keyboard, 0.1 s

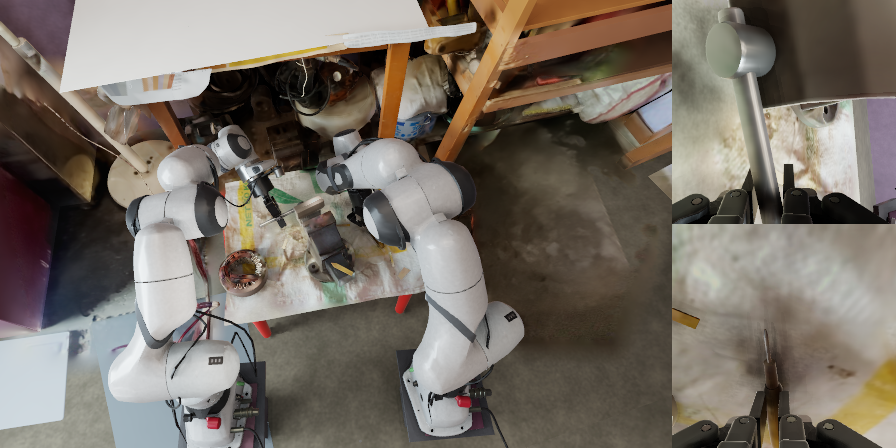R 101 1188 667, 25 87 -42, 85 1 52, 12. L -193 1171 680, 48 54 -69, 9 -81 -57, 19. Camera 1212, -1 87 50, 100 1 0

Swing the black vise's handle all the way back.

R> x12
